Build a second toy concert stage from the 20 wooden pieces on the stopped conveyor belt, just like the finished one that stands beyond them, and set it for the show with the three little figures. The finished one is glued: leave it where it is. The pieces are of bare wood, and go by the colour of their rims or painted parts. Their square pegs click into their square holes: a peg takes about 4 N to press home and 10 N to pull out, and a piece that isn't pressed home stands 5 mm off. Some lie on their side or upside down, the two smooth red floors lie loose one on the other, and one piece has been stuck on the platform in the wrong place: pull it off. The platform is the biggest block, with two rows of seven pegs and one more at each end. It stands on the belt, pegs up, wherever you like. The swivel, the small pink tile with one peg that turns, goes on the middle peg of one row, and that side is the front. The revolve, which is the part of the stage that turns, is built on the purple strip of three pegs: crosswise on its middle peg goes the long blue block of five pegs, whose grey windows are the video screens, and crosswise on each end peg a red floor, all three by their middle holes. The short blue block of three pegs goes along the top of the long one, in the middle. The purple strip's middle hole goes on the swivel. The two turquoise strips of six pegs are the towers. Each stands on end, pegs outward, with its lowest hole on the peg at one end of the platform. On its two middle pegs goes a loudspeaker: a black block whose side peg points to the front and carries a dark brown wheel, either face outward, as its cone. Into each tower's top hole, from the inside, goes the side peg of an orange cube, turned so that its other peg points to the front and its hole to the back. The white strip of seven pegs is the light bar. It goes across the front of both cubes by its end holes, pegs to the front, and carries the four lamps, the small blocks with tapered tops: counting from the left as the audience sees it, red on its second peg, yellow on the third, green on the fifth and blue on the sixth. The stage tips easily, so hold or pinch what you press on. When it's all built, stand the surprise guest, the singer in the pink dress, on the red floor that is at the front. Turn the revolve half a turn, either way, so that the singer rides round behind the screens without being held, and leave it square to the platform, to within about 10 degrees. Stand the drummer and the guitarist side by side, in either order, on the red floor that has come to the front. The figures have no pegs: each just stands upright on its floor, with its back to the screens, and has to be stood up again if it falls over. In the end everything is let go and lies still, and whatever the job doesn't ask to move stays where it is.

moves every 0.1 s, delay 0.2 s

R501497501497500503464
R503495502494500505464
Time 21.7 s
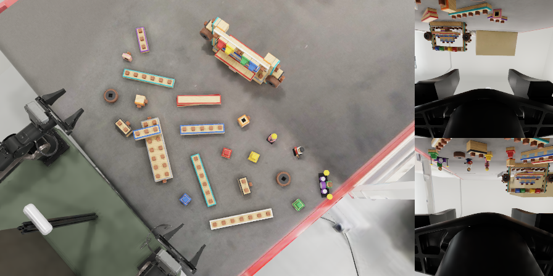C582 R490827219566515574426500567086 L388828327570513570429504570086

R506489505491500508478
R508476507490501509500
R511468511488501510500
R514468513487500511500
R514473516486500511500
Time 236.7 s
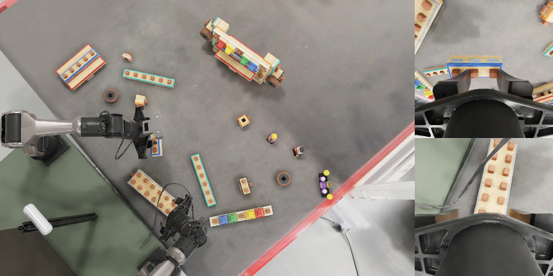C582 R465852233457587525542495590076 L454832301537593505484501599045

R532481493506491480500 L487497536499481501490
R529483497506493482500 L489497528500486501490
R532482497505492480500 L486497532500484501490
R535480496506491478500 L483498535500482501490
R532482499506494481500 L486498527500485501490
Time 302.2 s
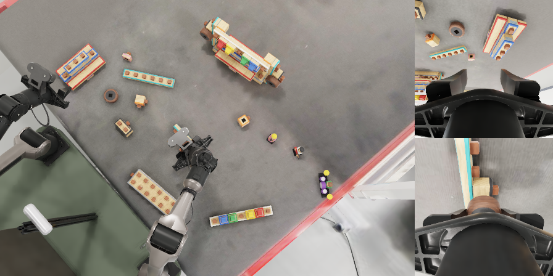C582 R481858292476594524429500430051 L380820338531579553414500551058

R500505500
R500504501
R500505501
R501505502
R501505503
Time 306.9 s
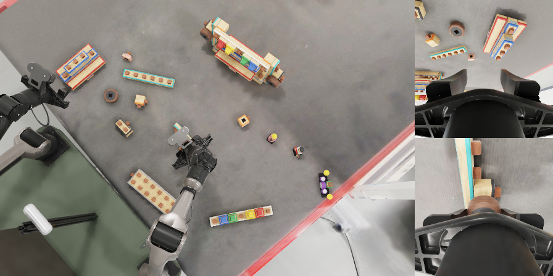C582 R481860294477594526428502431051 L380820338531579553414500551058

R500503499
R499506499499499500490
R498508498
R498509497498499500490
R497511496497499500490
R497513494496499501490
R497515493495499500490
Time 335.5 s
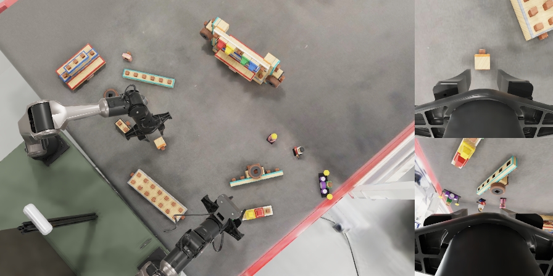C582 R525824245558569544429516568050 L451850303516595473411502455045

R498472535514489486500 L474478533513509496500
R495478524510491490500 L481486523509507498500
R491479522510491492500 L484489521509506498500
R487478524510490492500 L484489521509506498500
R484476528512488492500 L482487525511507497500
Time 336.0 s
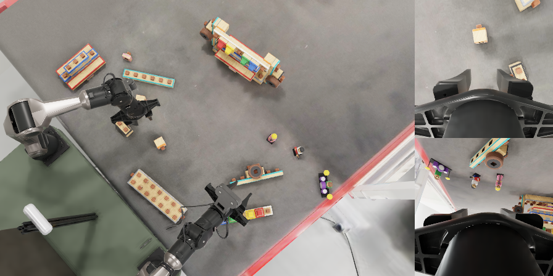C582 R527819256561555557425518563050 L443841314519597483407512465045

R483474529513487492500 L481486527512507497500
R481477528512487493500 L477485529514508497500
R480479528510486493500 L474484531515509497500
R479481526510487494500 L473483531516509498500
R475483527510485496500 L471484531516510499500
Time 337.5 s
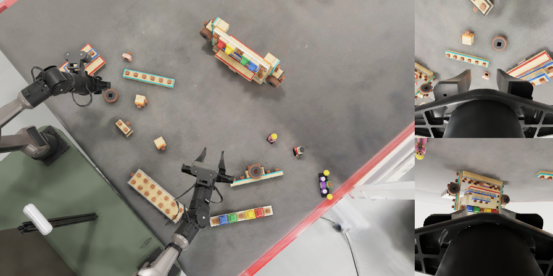C582 R502824287519544588402511515050 L407821337525594522403523511045

R462503511502485504500 L465498513515512507500
R462505509502485503500 L469500512515512507500
R461508507502485503500 L472501511516512506500
R461508506502485503500 L474501511515512505500
R461509505502485502500 L480500512516512504500
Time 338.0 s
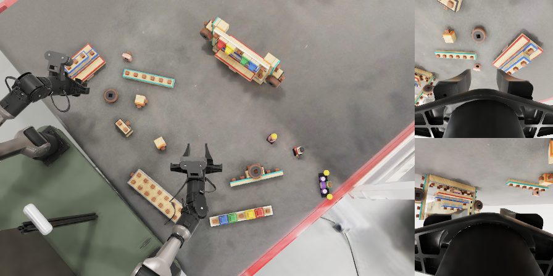C582 R488833292497548588400505494050 L391819337524592532405515529045

R460509504502485501500 L485500513517512503500
R460509503502485501500 L489500512517511501500
R460508502502485501500 L491501512516510501500
R463506500503486502500 L494501512515509501500
R467502499504488502500 L497500512513507501500
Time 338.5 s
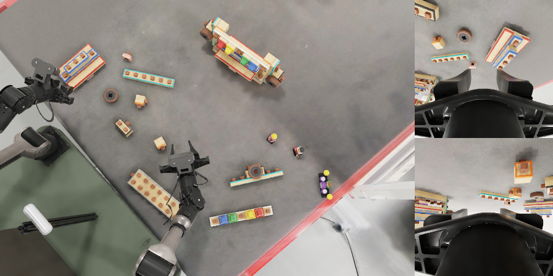C582 R474845294477552582404502472050 L382820335528586543411506545045

R472498499504490501500 L500500513512506501500
R481491500505494501500 L502499514509504501500
R484489500505495501500 L504498516507502500500
R485489500505496501500 L506496516506501500500
R484489500505496502500 L506496517505500500500
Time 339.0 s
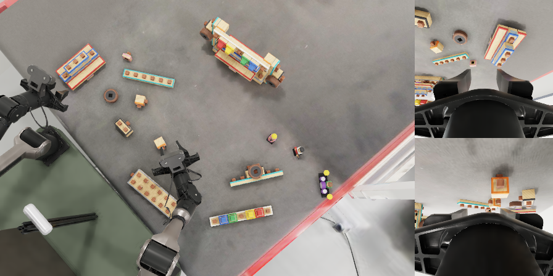C582 R465852294466553578408500460050 L379821334530582548414501552045

R485488500505496502500 L506497517505500500500
R487486500505497502500 L506497517505500500500
R487486500505497502500 L505496514504500500500
R487486500506497501500 L504498510
R487486500506497501500 L503499507
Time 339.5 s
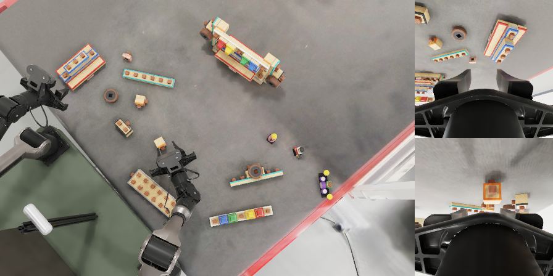C582 R462855293462554575410499456050 L380820336531580551414500552045

R490483500506498501500 L502497504
R493481501505499502500 L501497502
R494479501505500502500 L501497501
R494479501505500502500 L500498500
R495479502506500502500
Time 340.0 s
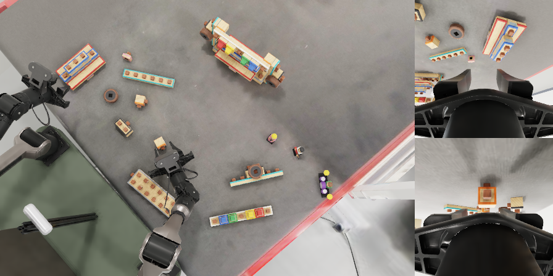C582 R460857293460554574412500453050 L380821338531580552414499552045

R495479502506500502500
R495481501505501502500
R497485501504501501500
R499492501
R500497500
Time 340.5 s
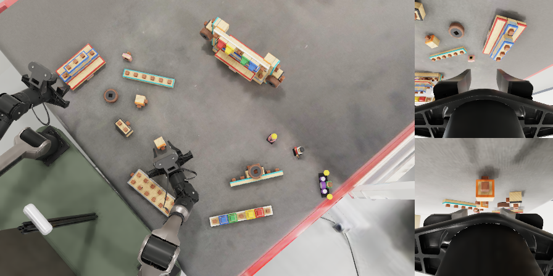C582 R459853293459550576412500453050 L380820338531580552414499552045

hold
hold
hold
hold
R500507502
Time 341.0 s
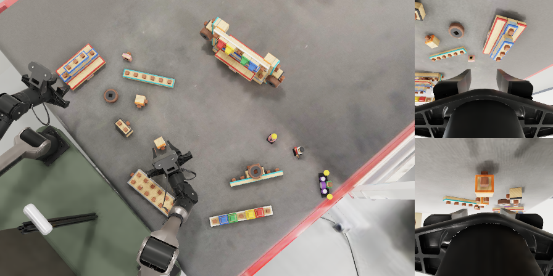C582 R459852293460549577411500454050 L380820338531580552414499552045

R499515504500499500500
R497521507
R496524509
R496520509
R497514510
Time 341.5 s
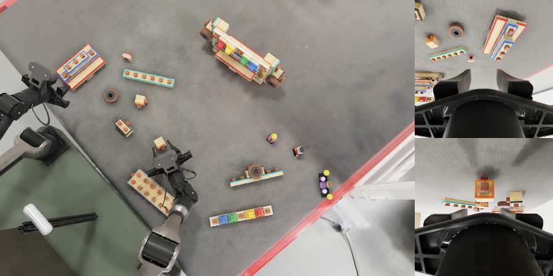C582 R458857294459550577412500453050 L380820338531580552414499552045

R498511509
R498509508
R498508507
R498507506
R497507506
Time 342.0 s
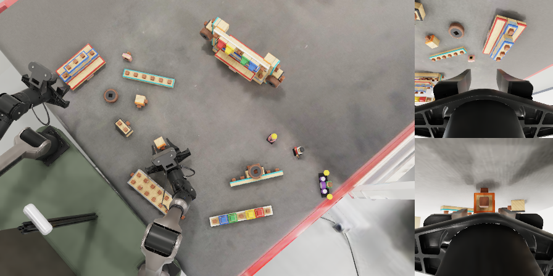C582 R457862297460550577411500453050 L380820338531580552414499552045

R497507506
R498505505
R499503504
R499501503
R499500503
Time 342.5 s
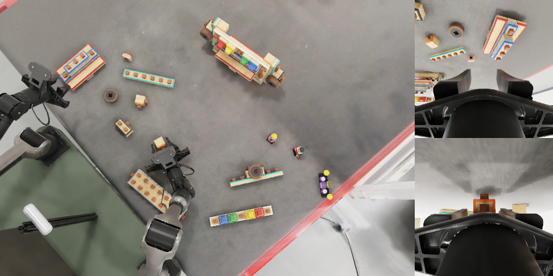C582 R456864298460550577411500454050 L380820338531580552414499552045

R499500502
R499500502
hold
hold
hold
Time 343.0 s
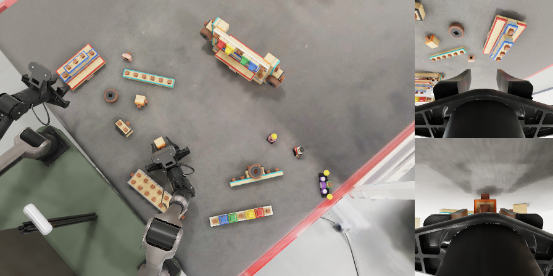C582 R456864299459550577411500453050 L380820338531580552414499552045

hold
hold
R499500500500499500468
R500500500500499500468
R500500500500500500482
R500500500500500501488
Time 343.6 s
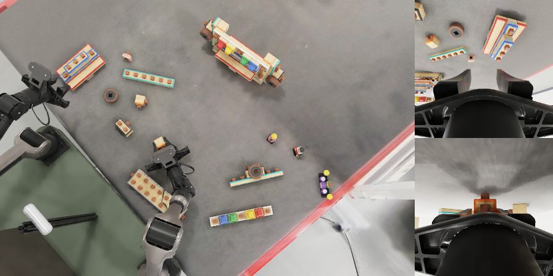C582 R456864299459549576412500452030 L380820338531580552414499552045

R501500500500501501488
R501500500500501501488
hold
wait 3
R504486501500502500490
R507472501500503499490
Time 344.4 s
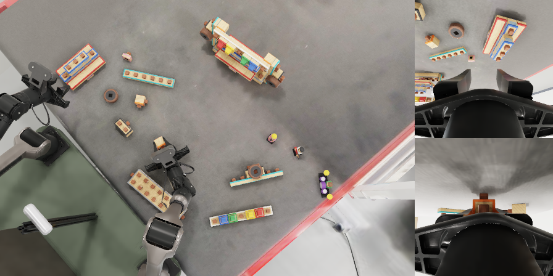C582 R456864299458549576412500452030 L380820338531580552414499552045

R520468505500508499490
R532471509501513498490
R539476512501516497490
R544479511501518497490
R546479510500519498490
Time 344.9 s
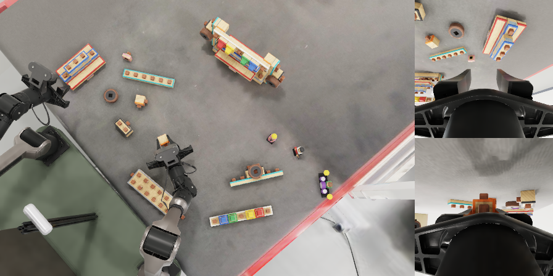C582 R462855301466549581408500462030 L380820338531580552414499552045

R544481509500518499490
R545481507500519500490
R546480505500520500490
R543481503500518500490
R544480500500519500490
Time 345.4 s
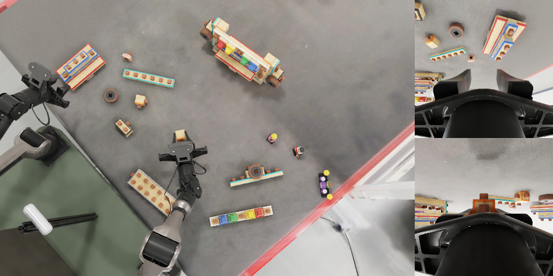C582 R479850304487550586401500485030 L380820338531580552414499552045

R546479499500520501490
R541481498500518501490
R542481496500518502490
R544481493500519503490
R538482493500516502490
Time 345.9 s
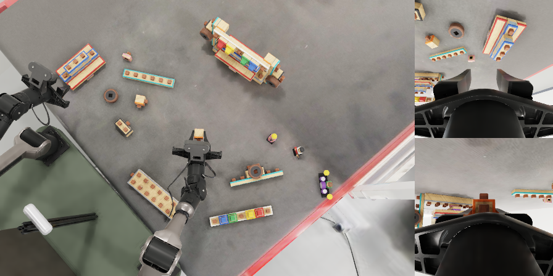C582 R494846304506551586400498509030 L380820338531580552414499552045

R539482491499517503490
R541482489499519504490
R534483490500516503490
R535484486500517505490
R538484483499519506490
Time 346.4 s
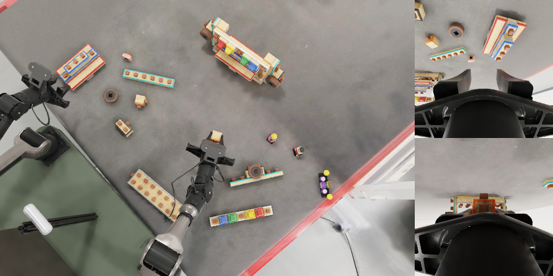C582 R510843300523553581406491533030 L380820338531580552414499552045

R529485487499514504490
R529486485499515505490
R531488482499517507490
R530490479498517507490
R526492478497516506490
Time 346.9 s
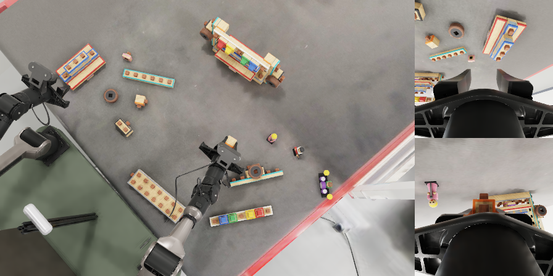C582 R521842294535558574417483553031 L380820338531580552414499552045

R522494479496514505490
R521495480496513504490
R524490480499515505490
R527485480503517506490
R529486476502519507490
